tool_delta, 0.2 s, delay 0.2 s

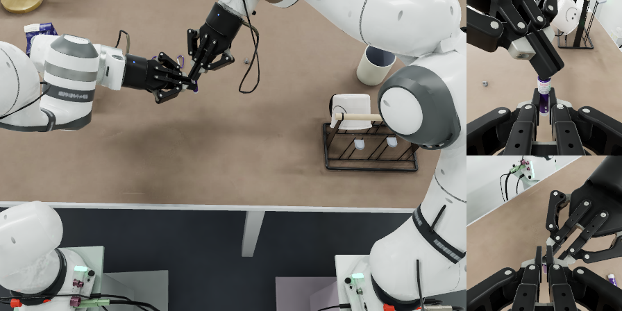R -80 825 569, -50 64 -58, -75 2 67, 8. L -92 867 570, 91 40 4, 5 0 -100, 12. Camera 998, 1 91 40, 100 -1 0

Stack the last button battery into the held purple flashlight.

R505503496499498499492 L499500500500500500488
